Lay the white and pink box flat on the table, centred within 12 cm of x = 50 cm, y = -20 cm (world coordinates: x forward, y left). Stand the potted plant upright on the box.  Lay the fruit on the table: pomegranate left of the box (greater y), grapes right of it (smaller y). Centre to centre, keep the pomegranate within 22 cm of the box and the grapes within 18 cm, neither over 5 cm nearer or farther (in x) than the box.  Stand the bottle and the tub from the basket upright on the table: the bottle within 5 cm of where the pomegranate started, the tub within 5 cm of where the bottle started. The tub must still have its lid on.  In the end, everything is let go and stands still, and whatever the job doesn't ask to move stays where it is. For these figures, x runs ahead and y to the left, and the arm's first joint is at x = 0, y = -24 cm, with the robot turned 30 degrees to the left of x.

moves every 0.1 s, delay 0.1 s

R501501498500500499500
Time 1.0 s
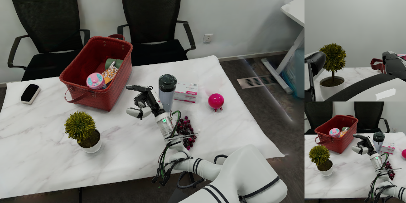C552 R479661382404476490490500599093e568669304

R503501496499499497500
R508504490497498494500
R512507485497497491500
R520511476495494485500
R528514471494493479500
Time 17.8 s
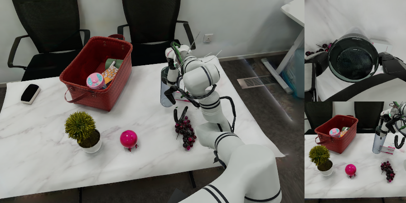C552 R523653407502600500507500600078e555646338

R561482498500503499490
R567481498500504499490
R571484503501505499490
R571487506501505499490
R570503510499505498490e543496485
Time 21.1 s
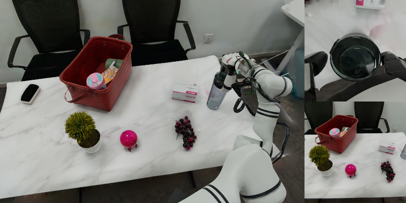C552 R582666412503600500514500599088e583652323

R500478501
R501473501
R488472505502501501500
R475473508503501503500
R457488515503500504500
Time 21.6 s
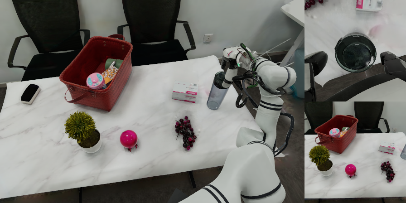C552 R579657413502600499515500599088e584647327

R449503521503502503500
R444523523501501503500e472514503
R448533524501501503500e473516498
R461546521500501501500
R465554517498501501500
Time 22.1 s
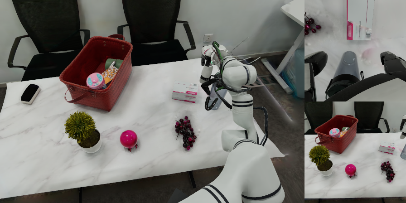C552 R559665424500600502519498598088e574651330

R469555512
R472551509
R480538505499500501500
R485528501
R490513501
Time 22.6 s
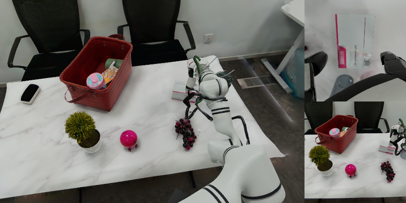C552 R548686429500600500521500598088e564658326

R494505500
R498501500
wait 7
R499507500500500499500
R499515500499500498500
R498523499
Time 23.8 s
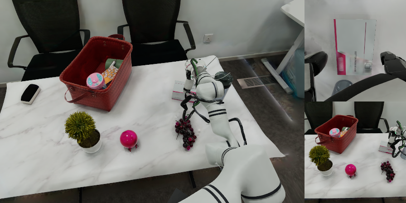C552 R546690429501600500521499598088e562659325

R499526499
R500522499
R500517498
R500511499
R500509500
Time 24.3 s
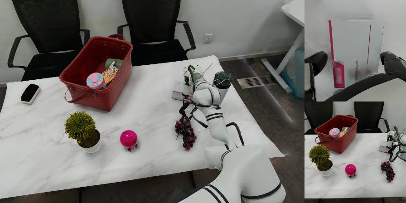C552 R546699429502600499520500598088e561661322

R500508500
R501507500
R501505500
R501502500
hold
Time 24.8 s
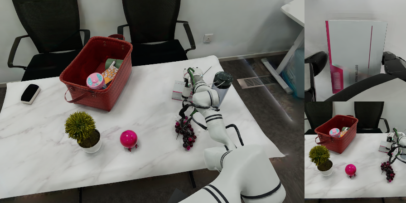C552 R546702429502600499520500598088e561661322

hold
hold
R500500500500500500460
R500500500500500500460
R500500499500500500460
R500500500500500500460
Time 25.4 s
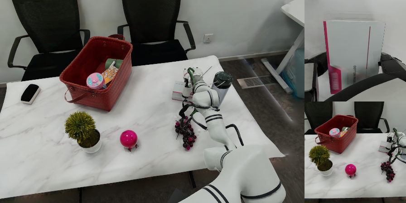C552 R546702429502600499521500598072e561661322

R500496500500500500460
R500492500500500500460
R500485500
R500479502
R501475503
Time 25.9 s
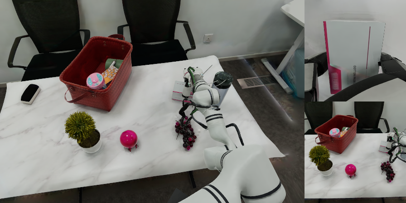C552 R546700428501600498521502598072e561661322

R501474503
R501482503
R501491503
R500497501
R500498501
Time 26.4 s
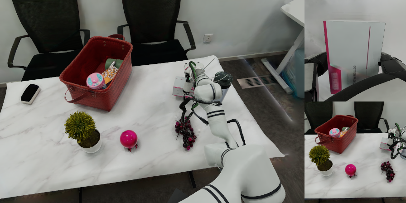C552 R546693429501600499521501598072e562659324

R500498501
R500498501
R500498501
R501498501
R501498501
R501498501
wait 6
R492498493500496500490
R484496485500492500490
R474492472500486499490
R468490463500482499490
R462487457500479499490
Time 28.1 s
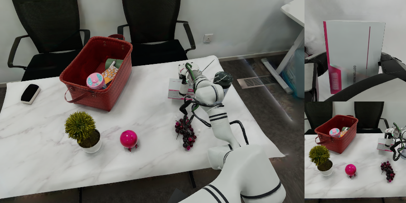C552 R536689421500600499505501600072e565660322

R463487454501479498490
R462489451501479498490
R463492450500479499490e524496493
R464499448500479499490e525496491
R470503449501480498490
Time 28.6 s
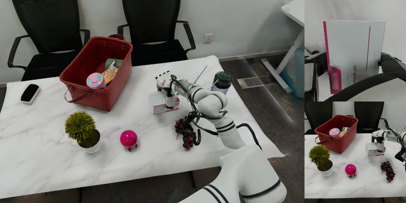C552 R514684397500600500466500594072e574661316

R475518449501480499490
R477531449500480499490
R491536468499488499490
R498533483498494500490
R504525498
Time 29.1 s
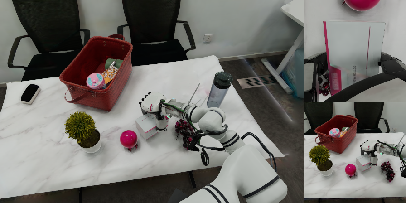C552 R502693376501600502439499579072e583661308

R503521498e507498495
R502514500e505498497
R502510500
R502508501
R501509499
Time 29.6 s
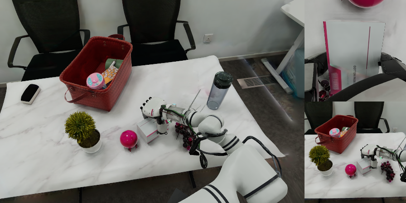C552 R503700376501600501439500579072e585661306

R500506499
R500503499
hold
hold
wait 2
R500501500500500500524
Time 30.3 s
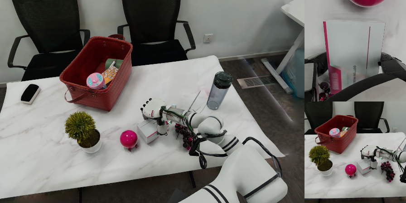C552 R503702375501600501439500579072e585661305

R500501499500500500524
R500501499500500500521
R500501499500500500512
R500500499500500500508
R500501499500500500506
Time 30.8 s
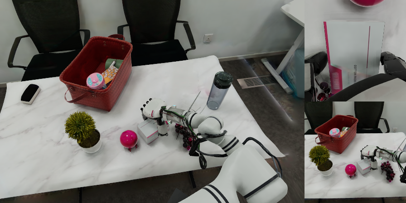C552 R503702376501600501439500579086e585661305

R500501500500500500505
hold
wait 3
R500495499
R500490499
R500484500
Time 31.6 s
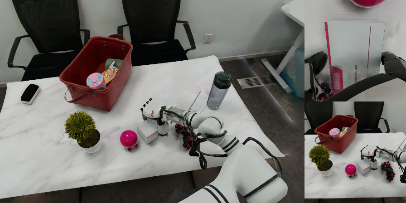C552 R503701375501600501439500579088e585661306

R500480502
R501478502501497498500
R502478502502495498500
R508480503504489496500
R514483503506484495500
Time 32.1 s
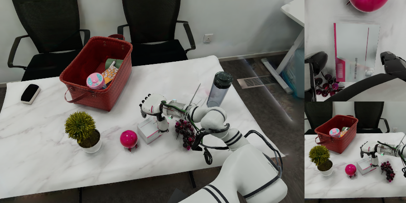C552 R502692374502600501434500575088e587658310

R523487507507483493500
R526491509508483493500
R527494507508482493500
R528497504507482493500e513479508
R529500502508481494500e510484506
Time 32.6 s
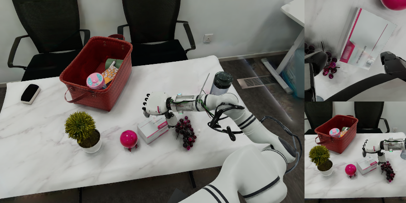C552 R510686374506599516412498547088e596647317

R531501502509480494500
R532504499509478495500
R531506496509476496500
R532508496509477497500
R532508496509477498500
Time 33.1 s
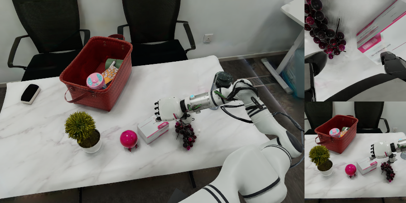C552 R523687373502593538400499507088e598642320

R531509496509478500500
R529509496509478501500
R526509496508481502500
R523508498507484502500
R516505500504489502500
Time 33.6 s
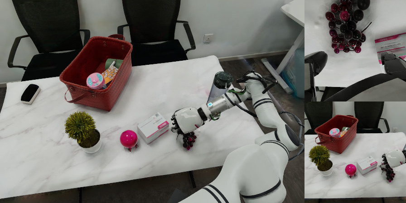C552 R537692371483584552405501468088e596639324

R510502500502492502500
R502498502501496502500
R500498501
R499498501
hold
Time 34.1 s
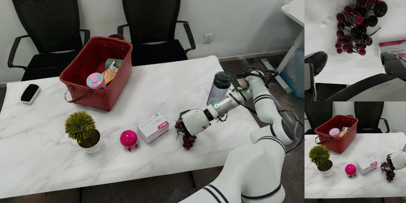C552 R540693372476582553409500459088e593638328

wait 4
R500510499
R500520499
R500526499
R500526499
R499519500
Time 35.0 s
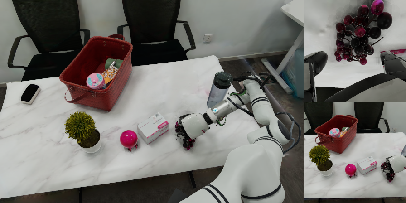C552 R541701371476582553409501458088e592639328

R498512501
R498507501
R499506501
R500505501
R500505501
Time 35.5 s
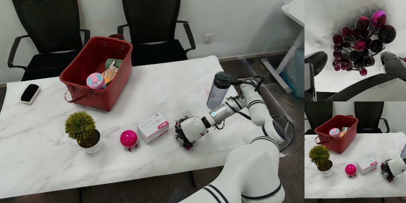C552 R541707371476582552409500458088e589641329

R499505501
R499505501
R499503501
hold
hold
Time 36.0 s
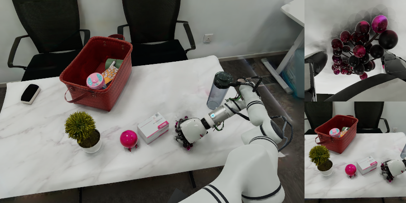C552 R541709371476582552409500458088e588641330

hold
R500499501500500500460
R500499501500500500460
R500499501500500500460
R500500500500500500460
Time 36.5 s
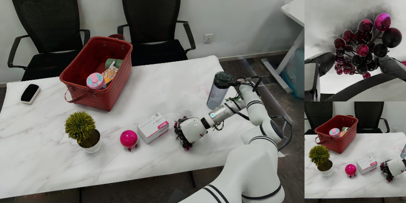C552 R541708371477582552409500459063e588641330

R500500499500500500460
R500500499500500500460
R500497500500500500460
R500495500
R501491500
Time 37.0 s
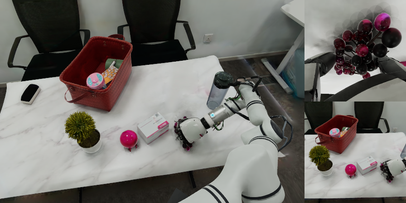C552 R540708371477582552409500459062e588641330

R502489500
R502484500
R501480499
R502478499e514490496
R503479499e513488497
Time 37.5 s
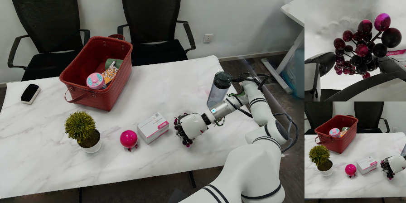C552 R539700371476582552409499459062e591640329

R506487502
R503493503
R502499501
hold
hold
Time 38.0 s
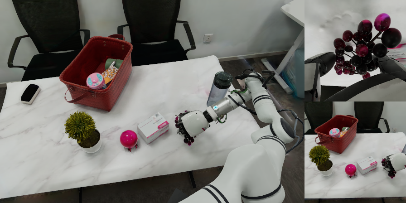C552 R540696371476582552409500458062e594637328

R500501511500506500490
R499502521500512500490
R498505535501520500490
R498509543500525500490
R499514535500522500490
R499515522500516500490
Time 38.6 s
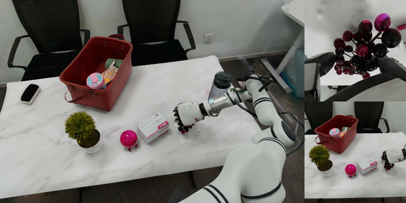C552 R540698386493582557401500487062e594639326

R500518508500508500490
R500520501500503500490
R499516497
R499511498
R499507499
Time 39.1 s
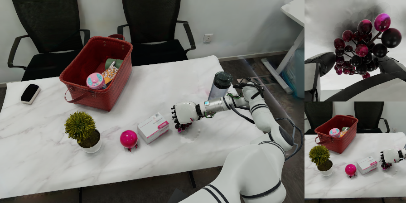C552 R540705390499581558400501498062e594642324

R499507499
R498505500
R499506499
R499503500
hold
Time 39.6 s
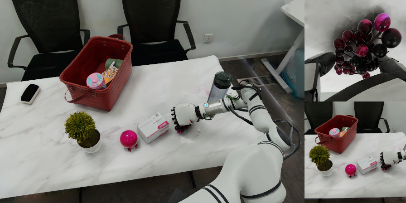C552 R540708390500582558400501498062e593643324

hold
hold
hold
hold
R500500499500500500535
R500500499500500500535
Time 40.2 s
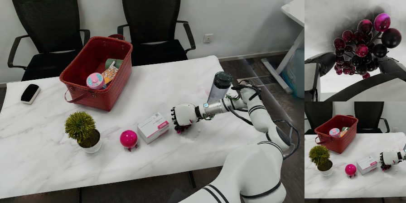C552 R540708390499582558400500498062e592643324

R500500500500500500530
R501500500500501500517
R501500500500501500510
R501501500499500500507
R502501500499500499505
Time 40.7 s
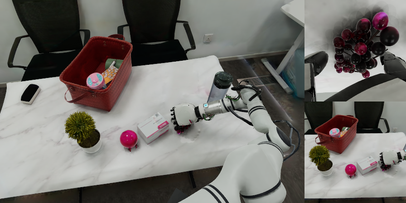C552 R540708390499582558400500498086e593643324

R500499501500500500505
hold
hold
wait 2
R500496500
R501493500
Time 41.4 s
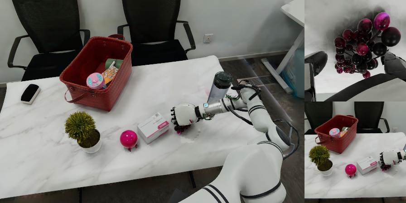C552 R540708390499582557400500498088e592643325

R501487500
R502483500
R501477501
R501475501
R488464506502499499500
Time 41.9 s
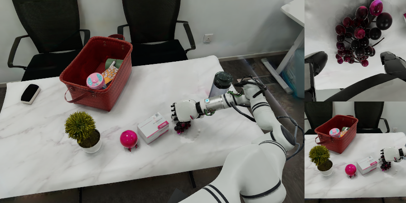C552 R539699390499582557400500499088e594641325

R477455512503499499500
R461449521506499500500
R453450526506500500500
R445452527507501501500
R440451528508502503500
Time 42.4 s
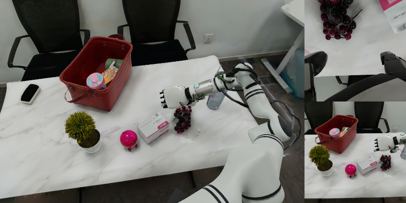C552 R526682396503581558400503500088e590636331

R438454525507503503500
R436457523506504502500
R434458523507505502500
R432459521507505503500
R430462518507506503500
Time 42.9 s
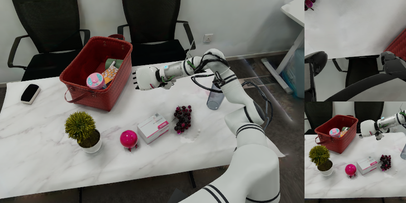C552 R499666408510576564401504510088e573633342

R429465516506506502500
R427468513506506501500
R426470511506508501500
R424475505506508501500
R421479501506507502500
